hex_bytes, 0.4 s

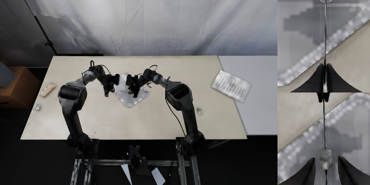R -62 860 521, -57 82 1, 3 0 100, 30. L -179 863 524, 26 97 0, -3 0 -100, 2. Camera 930, 0 86 51, 100 0 0

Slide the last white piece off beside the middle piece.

7F87F7858800800800AEC800800800800800800FFF
